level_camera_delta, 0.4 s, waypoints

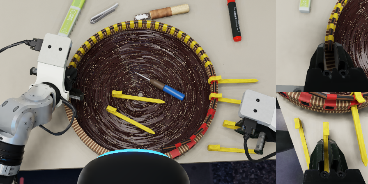R 199 829 242, -62 76 20, 31 1 95, 7. L -150 817 364, 18 68 71, 97 0 -24, 14. Camera 864, -1 93 36, 100 1 0

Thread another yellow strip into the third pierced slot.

R452431519503500508493 L500500500500500500486
